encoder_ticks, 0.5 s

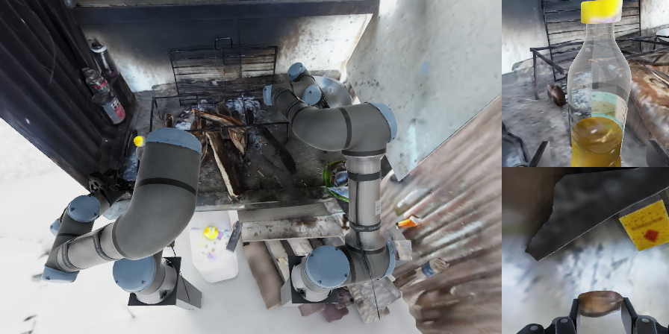R joints -80 -133 -74 -71 51 -78, 752 -450 78, 1 -64 -77, 100 1 0, 41. L joints 0 -66 -152 -103 30 148, 365 374 157, 86 -40 -31, -43 -90 -6, 87. Camera -157 -43 1016, 53 -2 -85, -1 -100 1
1142,530,1208,1243,2626,1163,41,2045,1294,320,879,2392,3733,87

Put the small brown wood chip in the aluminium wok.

1136,480,1263,1204,2631,1216,27,2045,1294,320,879,2392,3733,87
